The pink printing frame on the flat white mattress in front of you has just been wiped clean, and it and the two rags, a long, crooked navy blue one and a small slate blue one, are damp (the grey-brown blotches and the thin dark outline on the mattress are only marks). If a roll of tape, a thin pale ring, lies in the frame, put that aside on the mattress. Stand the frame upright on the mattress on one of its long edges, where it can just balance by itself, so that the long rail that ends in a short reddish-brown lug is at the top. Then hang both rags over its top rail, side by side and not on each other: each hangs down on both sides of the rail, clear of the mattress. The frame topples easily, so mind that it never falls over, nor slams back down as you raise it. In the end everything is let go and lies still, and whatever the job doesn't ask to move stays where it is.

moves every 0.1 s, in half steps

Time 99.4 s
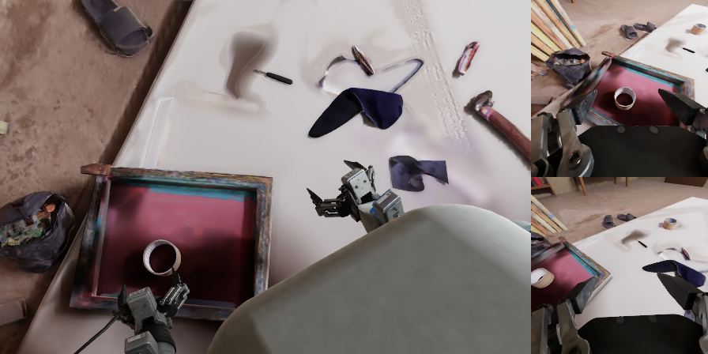C573 R534745328453558566580497560102e626667215 L442748275473560575593497537101e487669139

L503512508491494496493
L505522516483490489493
L511518532480486486486e489556544
L507520535478486487489e482564554
L514520540478488487484
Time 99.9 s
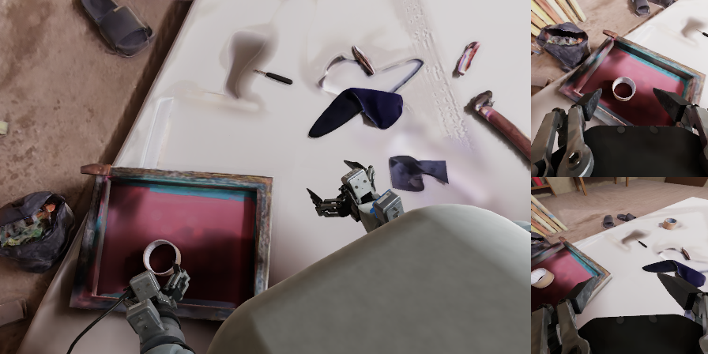C573 R534745328453558566580497560102e626667215 L443755278472576559588496547086e484679148

L510522538478486485489
L511526537478484485485e330554563
L504528533474490489489e319546577
L510530534472490488484e371544599
L505526536476490490489
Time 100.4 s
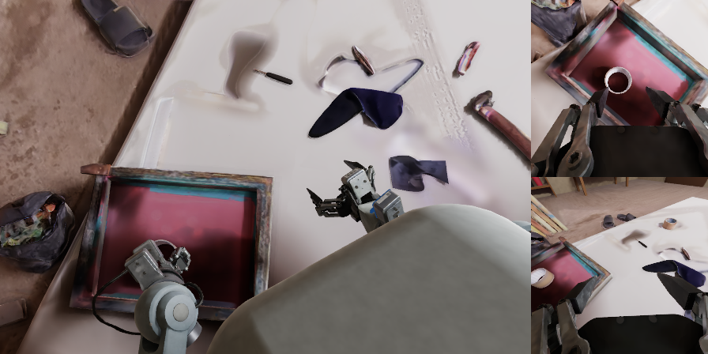C573 R534745328453558566580497560102e626667215 L446762284477590538580495560066e459692164

L501516525487494496493
L503514521489494495490e472518553
L507520513485492490491e468516556
L497516519487494494493
L497512514491494496500
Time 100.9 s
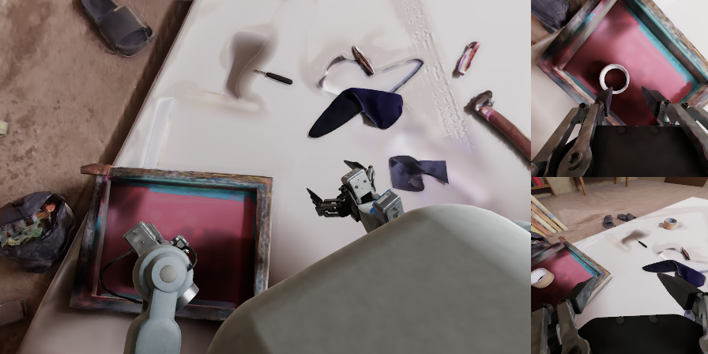C573 R534745328453558566580497560102e626667215 L447767289482595524575498566051e452697180

L504512511491494496493e474506539
L499512511491494496493e457500541
L495510511490498497495
L497512510490496497500
L502508510493496496500e467496531
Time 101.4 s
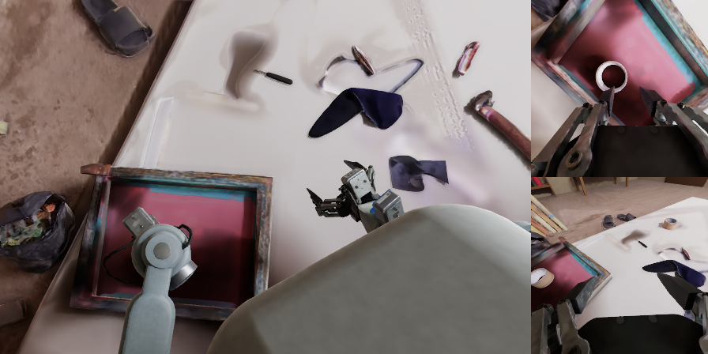C573 R534745328453558566580497560102e626667215 L449770291486598516572499569045e449699189

L500504504e462490517
L488500501
hold
hold
hold
L495522502
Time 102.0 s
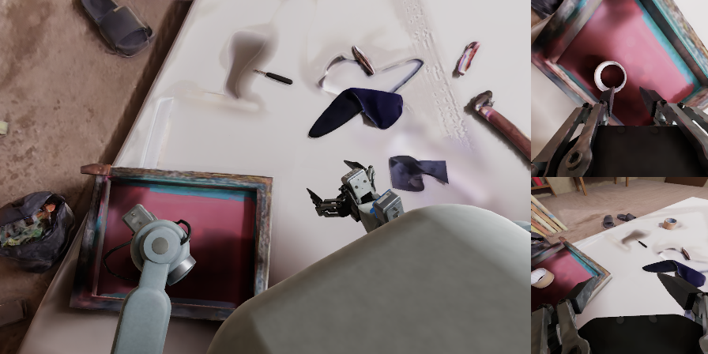C573 R534745328453558566580497560102e626667215 L448771292486598515572500569045e444698191

L493544505
L491560504e464488514
L492564507e456484521
L486558506
L491554504
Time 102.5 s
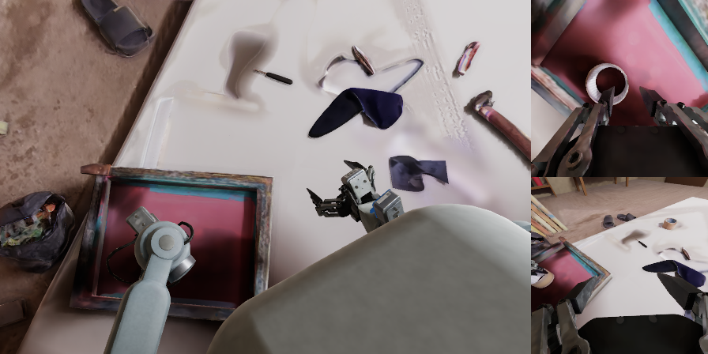C573 R534745328453558566580497560102e626667215 L446784294486598515572500570045e439696195

L494548504e477492520
L497544505e473490522
L492524503499502502460
L497510501499500502460
L499500502502500501467
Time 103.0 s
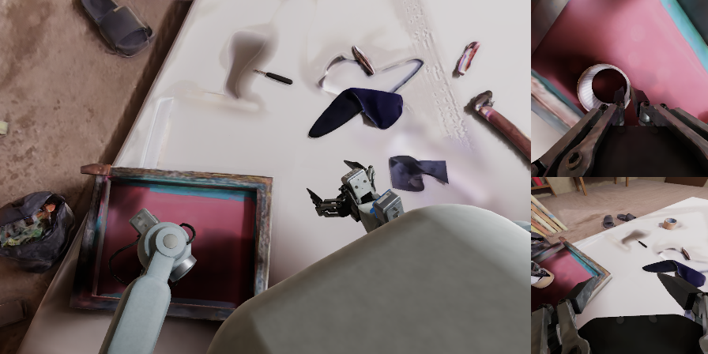C573 R534745328453558566580497560102e626667215 L445791294485598514572500570008e436695198

L502500501500500500487
hold
hold
hold
L504474502
L502450501
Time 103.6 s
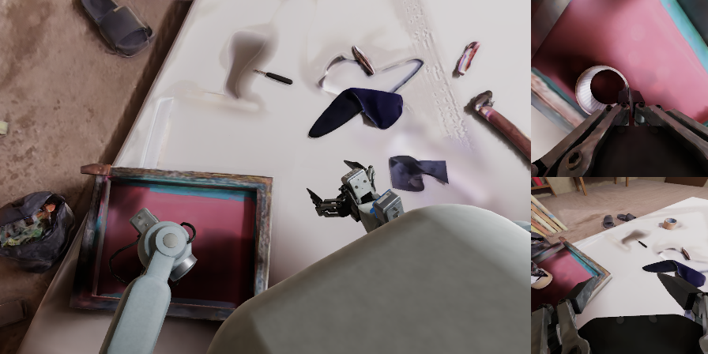C573 R534745328453558566580497560102e626667215 L445788294486598514572501570003e435695198

L499422506
L496410503e456474498
L500440504e462478501
L494474508
hold
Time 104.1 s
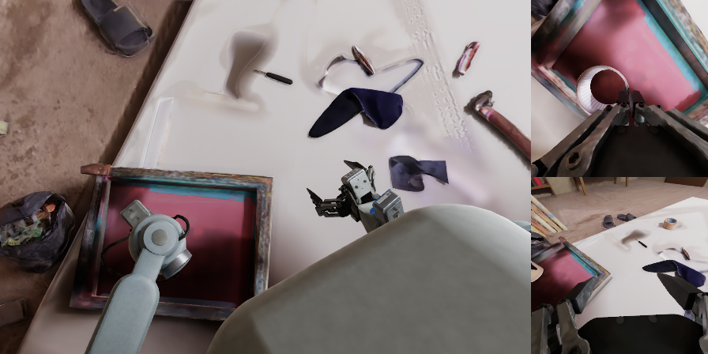C573 R534745328453558566580497560102e626667215 L445776295486598514572500570003e430691197

hold
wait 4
L491500473
L482500446
L478502431
L482500433e456452445
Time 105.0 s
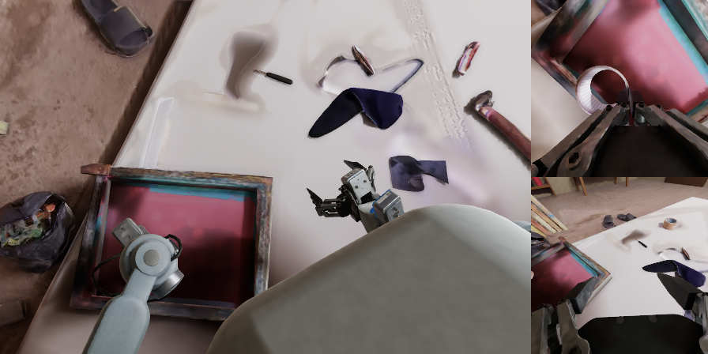C573 R534745328453558566580497560102e626667215 L441776284485598514572501570003e426686188

L482500433e454446448
L481500430
L485500430
L483500431
L480500432
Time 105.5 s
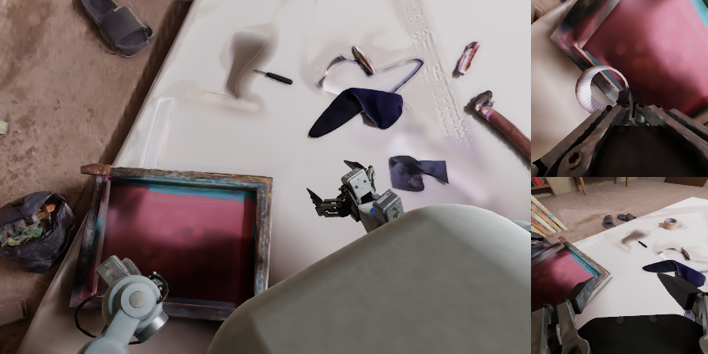C573 R534745328453558566580497560102e626667215 L436776267485598514572501570003e417673176

L481500430
L481500430
L480500432
L482508433
L482514433
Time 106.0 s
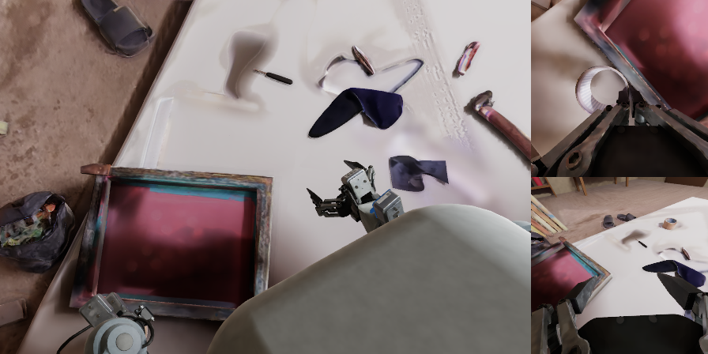C573 R534745328453558566580497560102e626667215 L431776251485598515572500570003e412660166

L486526444
L487534458
L493526474
L495528484
L497532496
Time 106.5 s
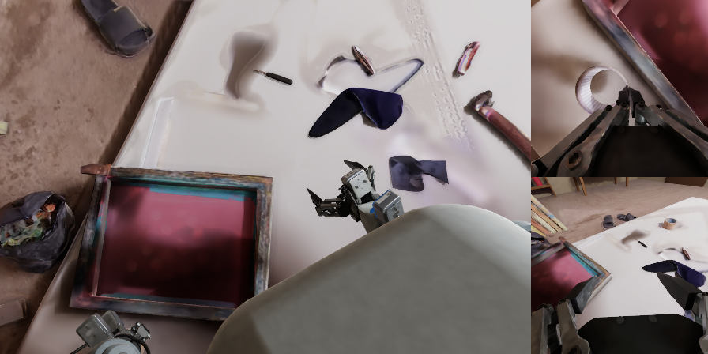C573 R534745328453558566580497560102e626667215 L429783244485598515572501569003e412656164

L500536496
L498524499e514518494
L498520499e514516494
L500518500
L501518498
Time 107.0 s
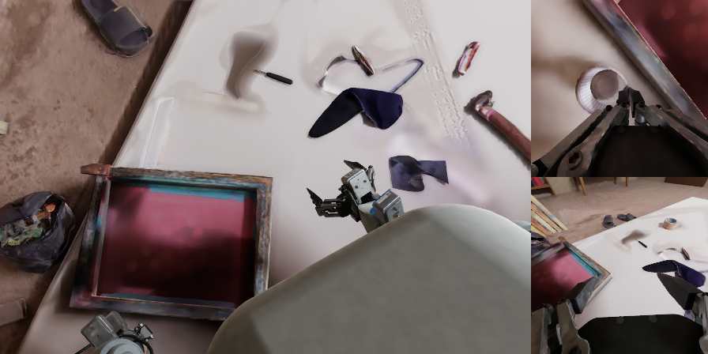C573 R534745328453558566580497560102e626667215 L429788244485598514572501570003e415661164

L501518498
L503518499
L500518500
L499512502
L499506502
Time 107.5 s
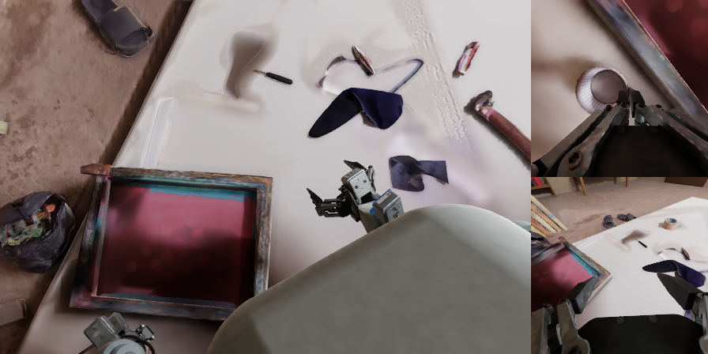C573 R534745328453558566580497560102e626667215 L429791243485598514572501570003e416662164

hold
hold
hold
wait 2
L500500500500500500532
L500500500500500500532
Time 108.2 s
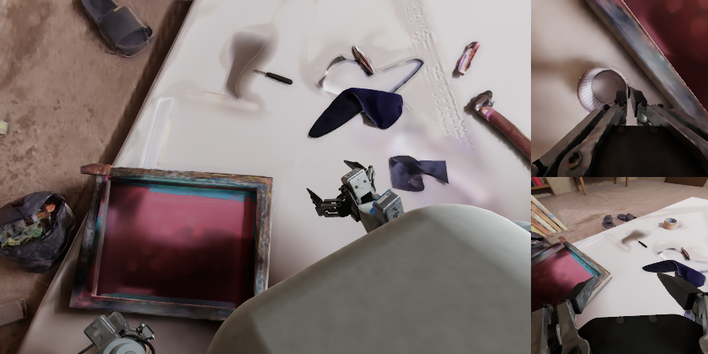C573 R534745328453558566580497560102e626667215 L429791243485598514572501570017e416663164

L500500500500500500525
L500500500500500500507
hold
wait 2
R507506513498492495500 L500472500
R512514526496484489500 L500444500
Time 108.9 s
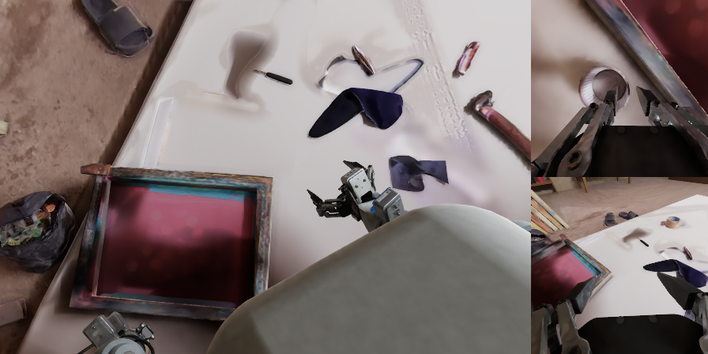C573 R534746329451560563578497563102e628667218 L429788243485598514572501570033e415661164

R517512538500484487492 L500424509
R514510534499484488492 L506422514
R512512526498486490494 L507424517
R516514535497482487494 L512444535501494498500
R519518538496478485495 L515460555501486498500
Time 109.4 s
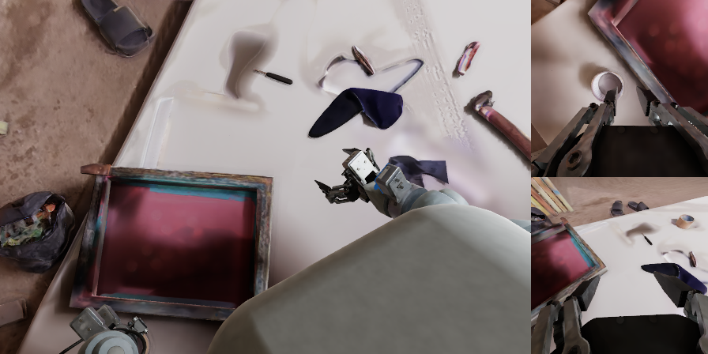C573 R537750336449567553566491575092e634669232 L430773248485598512569501572033e411656164

R522516549500478482492 L519478574502484496505
R520518546497478483494 L518490576502486496505
R521518544497478483492 L515498574501486498506e539580535
R522518546497478483494 L512500571501484498500e538576541
R521520544497478483492e523480598 L514502572499484497500
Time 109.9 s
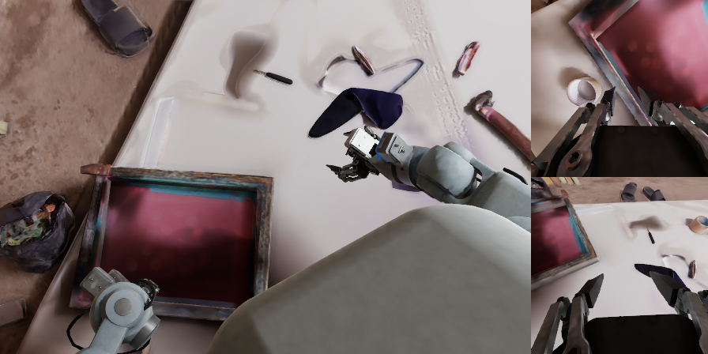C573 R542754346450576541547485587081e640667254 L435771265486598511559499581039e419674173

R521520544497478483494e520476599 L510502570499484497500
R520522541495478482492 L514502572499486497500
R520522541495478484494 L514504567499486497500
R521520544496478485492 L515504570499484497506
R522520545497478483495 L512504566498484499506e511530572
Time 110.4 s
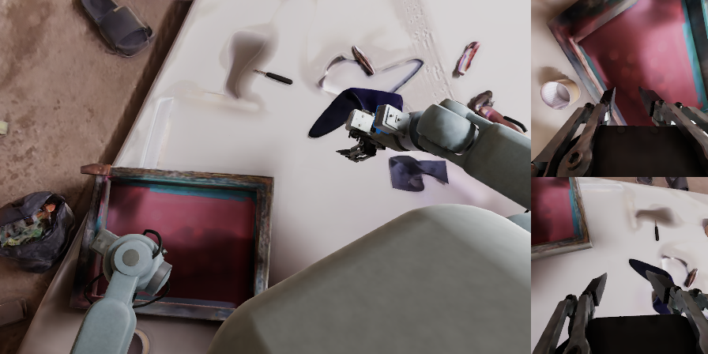C573 R547759355454584528526483595070e642663275 L439772283488599508548499588043e427687189

R521520544497478483492 L514502567499484497506e506524574
R520518546497478483494 L512502566498486499500
R521518544497478483492e481490571 L515504568498486499500
R520518546497478483494e476494566 L515504568499486497500
R521520544497476483492 L512504566499484497500e505506576
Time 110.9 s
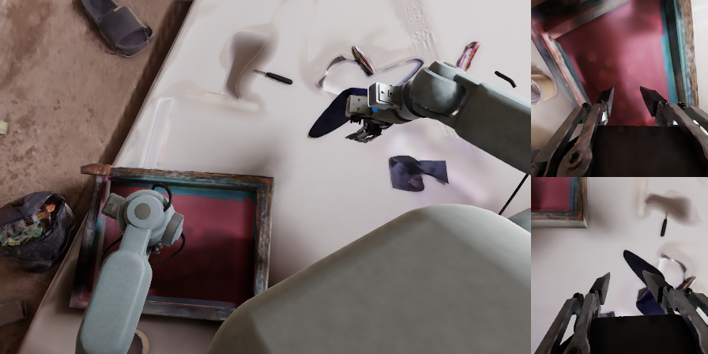C573 R552764364463591516503484599059e638661292 L443772300489599506536498593047e432693207

R520520546496478485494 L511504563497484496500e499498578
R520518546496478485492 L511502568496486498506
R518518545496478485494 L514504567498486499506
R518518545496480485492 L514504565498486499506
R518518545495480482495 L512506562496484498500e505486576
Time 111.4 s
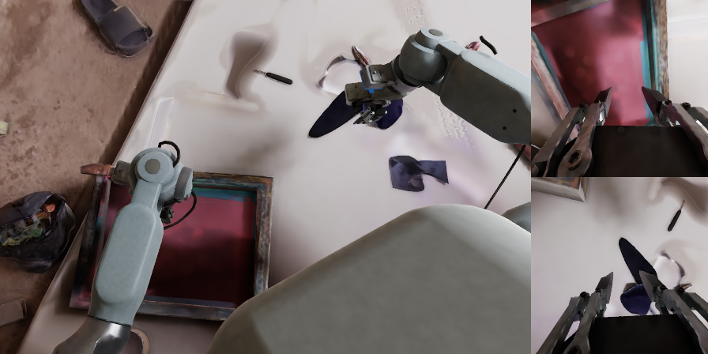C573 R557769374474596506481489598048e629664304 L448773317491600503524499597053e435694225

R518518545495478482492 L512504566497484496500e498478580
R516516544496480485494 L506502565498486499500
R513510529497488492500 L505504538498492499500
R511510523499490493495 L505504530498492499505
R512512521498490490500 L505506531498490499505e489474546
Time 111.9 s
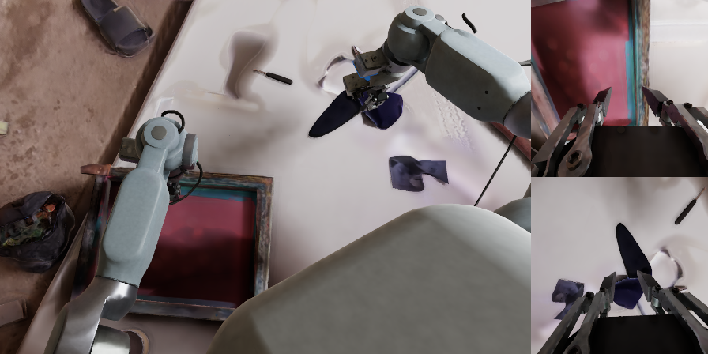C573 R561773382484599500466494594039e620666312 L451774329493600501514500599056e437691239

R507510521497490492500 L510500538500492500500e484468550
R505506516498492495500 L495500529498496504500
R509506513498494495500 L499502520497496501500
R505506512498494495500 L504502515498494499500
R504504511500494496500 L502502514e481476524
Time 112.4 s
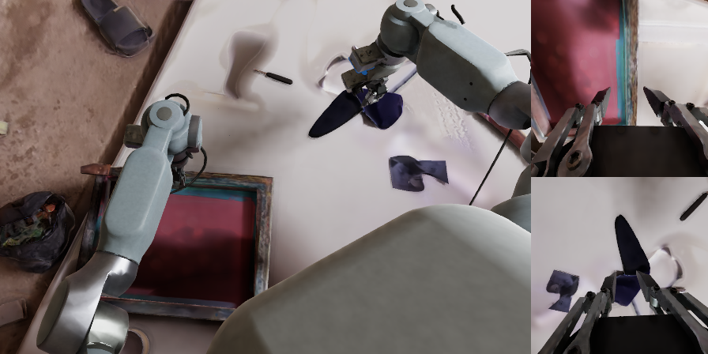C573 R562774385489599498459498591037e615667316 L453774335493600500509500600058e437686248

R504504509 L502502514e477470524
R505504507499496497500 L488500514501498503500
R506506510497494496500 L495502511
R502504510499494497500 L503502508498496499500
R502502505 L504500506e489482517
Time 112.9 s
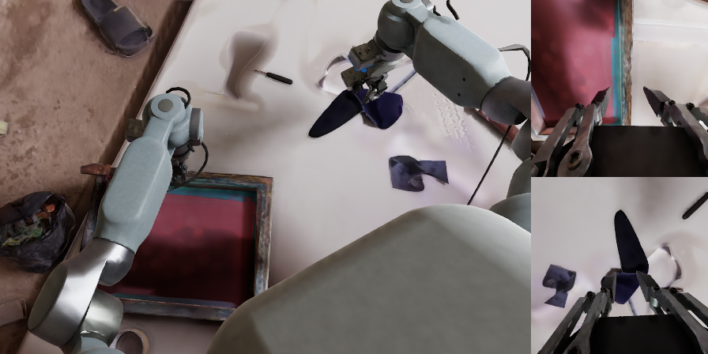C573 R563775387491600497456499590037e612667318 L453774339494600500507500600058e435682252

Re501490507 Le486482511
Re501490507 L487500498
R504498502 L493502496
L496502498
L497502496
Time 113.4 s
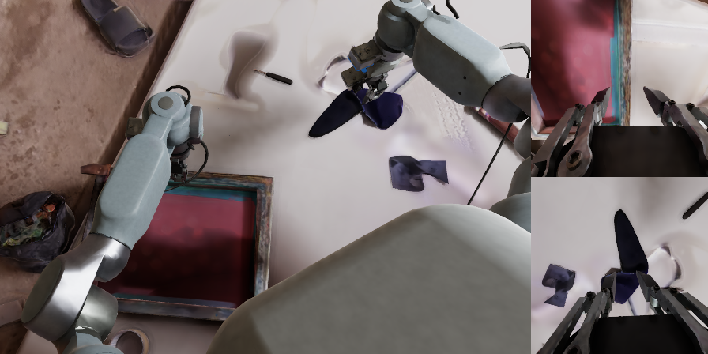C573 R563775387491600497455499589037e612666319 L453774339493600500507500600058e434680254

hold
hold
hold
hold
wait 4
R498526499 L499522502
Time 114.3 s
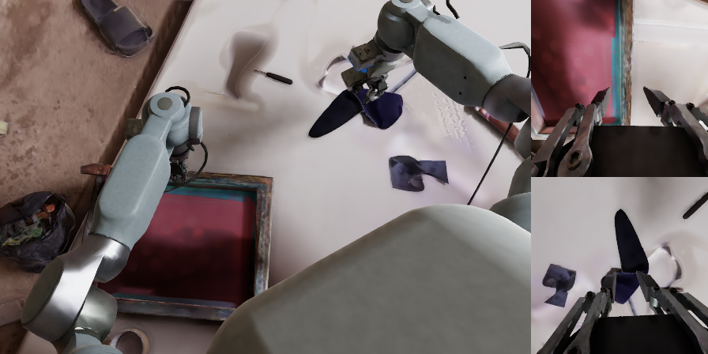C573 R563776387491600497455499589037e612667319 L452774339493600500507500600058e434680254

R495550497 L497546501
R494568490 L496566494
R496574489 L497572492
R503570490 L496568494e520502514
R504562491 L496562494e519500516
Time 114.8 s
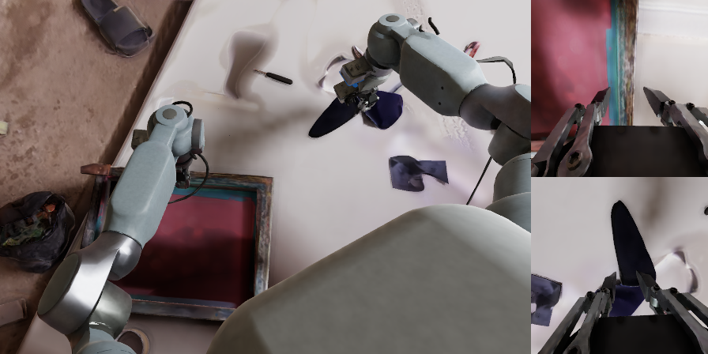C573 R561791386491600497455498589037e604672319 L452789339494600501507500600058e439682255

R506552496 L491552496
R504548497 L494546499
R505528498499500497463 L499528497500500500460
R506512496499500497463 L499514493499498502460
R509508491497500496475 L500504496500500500460
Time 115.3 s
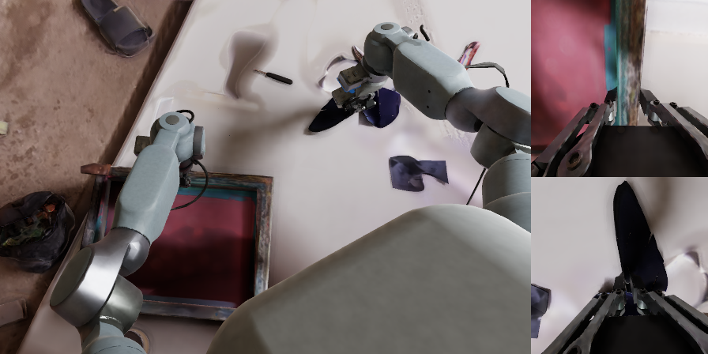C573 R561797387491600497455499589010e599675319 L451796339493600500506500600032e442682258

R505508494498500499491 L500502500500500500469
R505506494498500499491 L500502500500500500469
R505506494498500499491 L501502498500500500469
R504478496
R503450495
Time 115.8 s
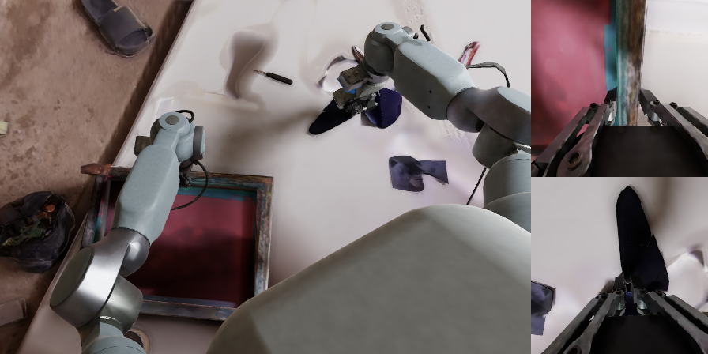C573 R562795385493600496456501590010e600674319 L451796339493600501506500600032e442682257

R496428503
R488422505
R489428504
R489450504 Le496492507
R489460504 Le494490508
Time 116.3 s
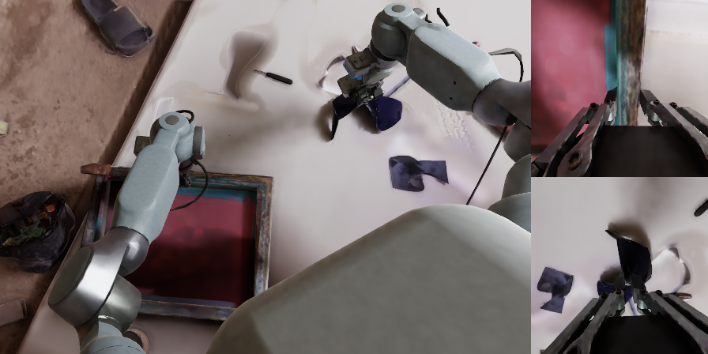C573 R562781385493600496455500590010e610668319 L451796339493600501506500600032e442682258

R492462503
R496460504
R493466505
R491472504
R493476505
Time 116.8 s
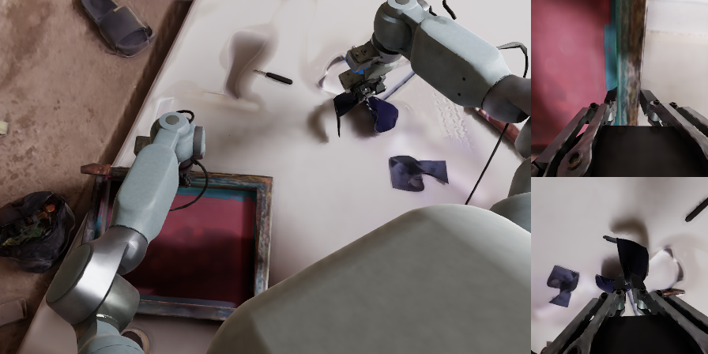C573 R562774385493600496455501589010e613666319 L451796339493600501506500600032e441681258

R495476506
R495476506
R495478506
R493478505e510480507
R493484505e507482508 Le496492507
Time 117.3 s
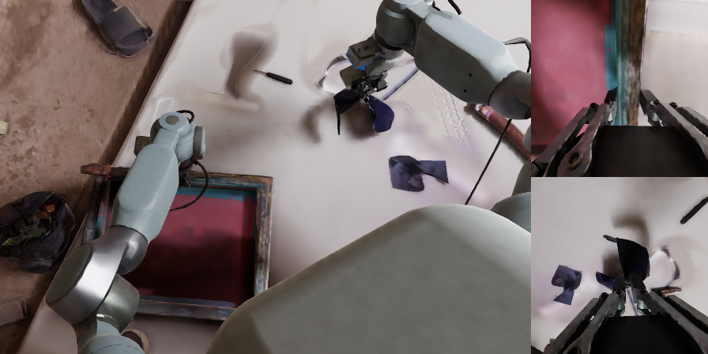C573 R562770385492600496456500590010e615664319 L451796339493600501506500600032e441681258

R496490507 Le496492507
R496496504
R496496504
R495494506
R496496504
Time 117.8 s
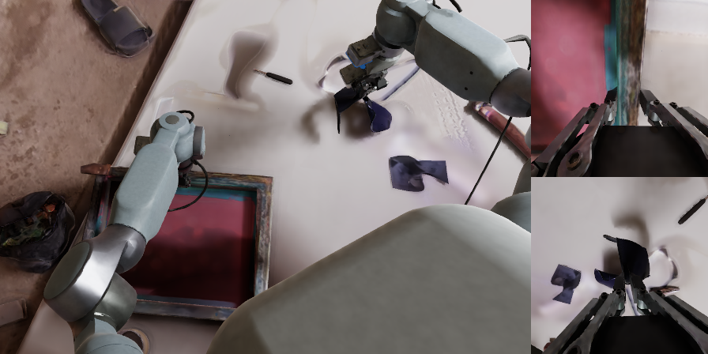C573 R562770386492600496455500589010e615663320 L451796339493600501506500600032e440680259

R496498503
hold
hold
hold
hold
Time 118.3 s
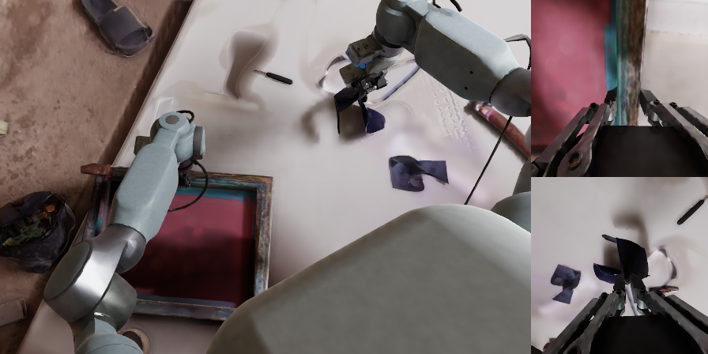C573 R561769386492600496455500589010e615662320 L451796339493600501506500600032e440680258

hold
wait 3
R497478496 L505474503504502500490
R492456494 L511446505512504499490
R491450496 L523428516514508498490
R489456495 L540424527515512496490
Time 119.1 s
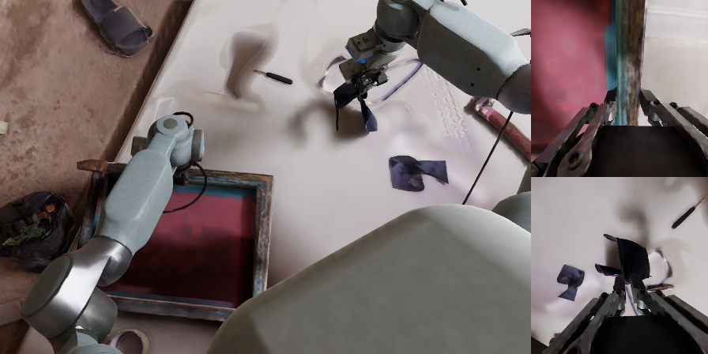C573 R560762385492600496455500590010e617660320 L452788339493599507509493599032e433680253

R492462494 L549424531516512495490
R495474497 L529446523511508496490
R495474497e512474508 L528452525512508499490
R496468494e514468507 L537446529514512498490
R497462496 L553438537518516495490
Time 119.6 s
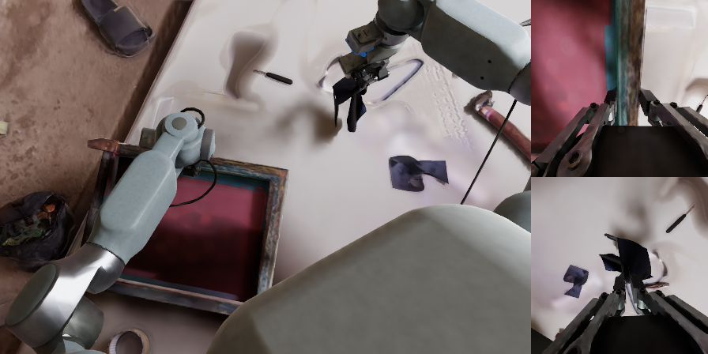C573 R559755384492600496456500590010e620655321 L461776345497598519517482597032e429679251

R496476496 L537454529513510497490
R494476495 L536456527513510497490
R495468493 L542452528515514496490
R494462495e513470506 L557442533518518495490
R495474497e510470507 L540456522511512496490
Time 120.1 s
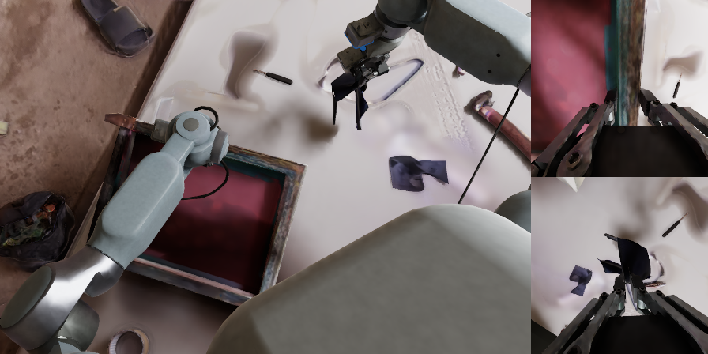C573 R557748383491600496456500590009e622651321 L472767351503595530527470591032e428678250

R497476496 L539456521511512496490
R496470491 L546450525516514495490
R491462491 L559438529520518492490
R494474495 L542454519512512495490
R490466493502496501492 L549446518514514494490e498506490
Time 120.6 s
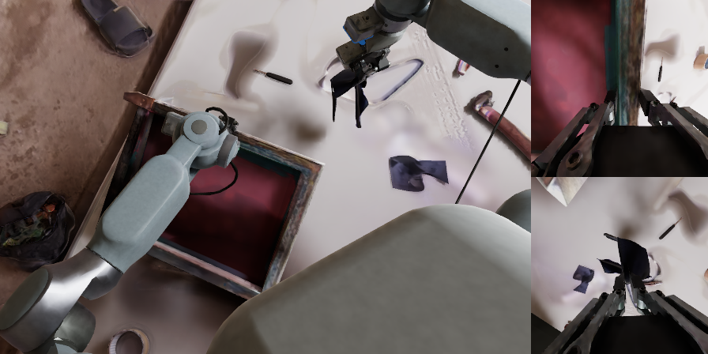C573 R555742381492600496455500589009e623648322 L482759355510592539535460585032e427678249

R490452488500494500492e511466505 L569428523523522489490e498506486
R478428485500484504492e512456508 L592414521529528483490
R476418481500474504492 L588418512526528484490
R473414478500470504492 L575422506526526484490
R468414475499472506492 L573422505526526484490
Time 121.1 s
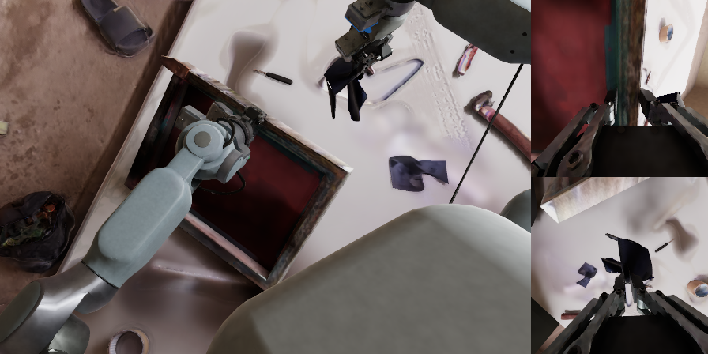C573 R550723376489599493440499580009e625639323 L502742358532578553546438564032e424679244

R465416471499472506492 L564426496525526481490
R464420469499472506492e500454513 L558426491524526478490
R461426463500474504492e501438516 L530430479523520476490e477508446
R466430461501476503492 L513428473526518475490e474508431
R462442454501480503492 L486436466523510476490
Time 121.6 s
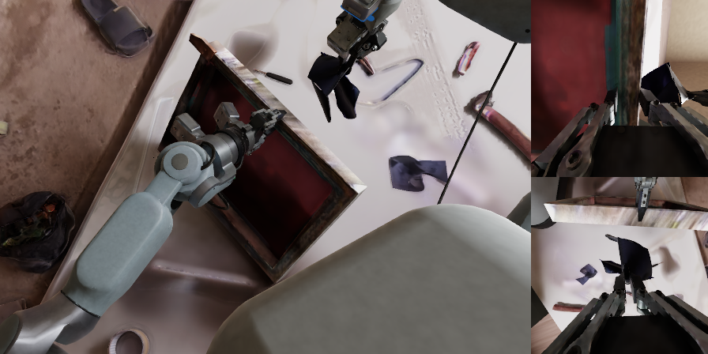C573 R540705367486598489424496564009e625629326 L510727353556558559542419540032e419680232

R464452455501486503492 L471444463521506477490
R478472467500492500492 L480460477513504487490
R483478471500494500492 L476466477513502487490
R478478464500494500492 L465462467516500481490
R470476456500494500492 L447468458516498481490
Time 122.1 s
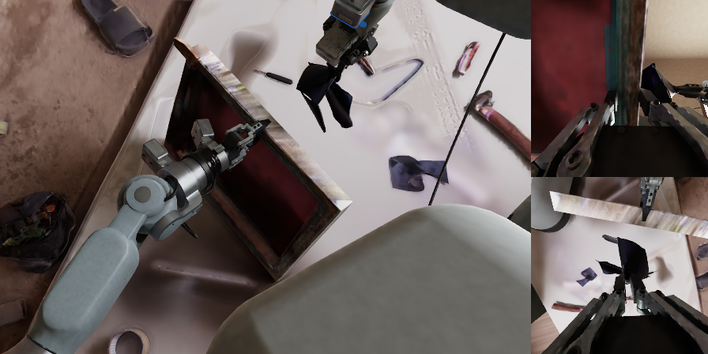C573 R533697358485598488420495559009e624624327 L502719344565540564530409528032e412677216

R469478454500494500492 L447472458516500481490
R469480454500494500492 L447478458516500481490e489486428
R469482454499492502492e491474509 L447482458516498481490e493488434
R469484454499492502492e491470509 L445488457516498481490
R472484457 L444492456515500483490
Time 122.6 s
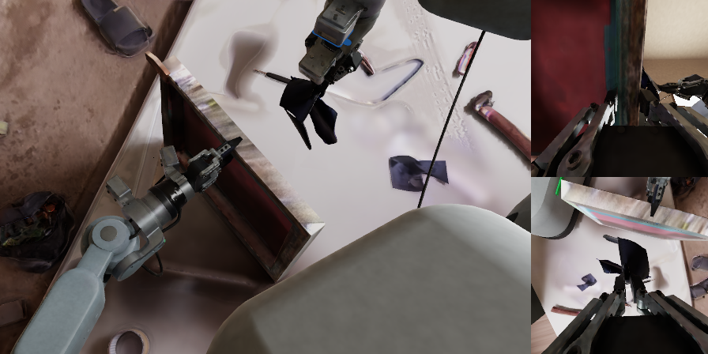C573 R525692348484598487417494556009e622619330 L489714333571518568513402513032e408673200

R469484454502494501492 L444498456513500482490
R472484457502494501492 L448502461512498484490
R481488471e490476506 L463506475507498490490
R482490473500496500492e490470506 L470508479506498492490
R486492475 L470508479506500492490
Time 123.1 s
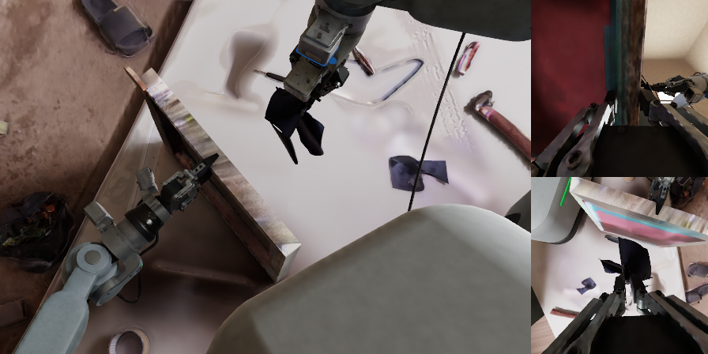C573 R519689339484598487415493553009e619615332 L479713325572502570501400502032e408670193

R486492475500496500492 L472508480504500493490e488484501
R489494481 L479508488502498496490e487482505
R492494485e495472502 L490508493
R491494487500498500492e495466502 L496508498
R495496488 L498508499
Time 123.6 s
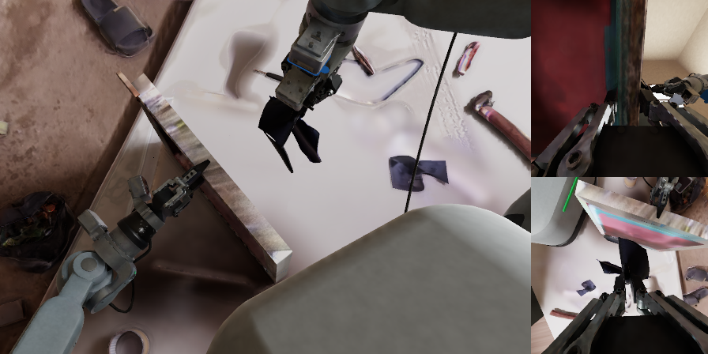C573 R516687335484598487414493551009e617610333 L476713323571498570498400500032e406668193

R495498488500498500492 L498508499
R494498486 L498508499e488486512
R493496487e496474500 L498508499e487484513
R496498491e496474500 L498508499
L498506499
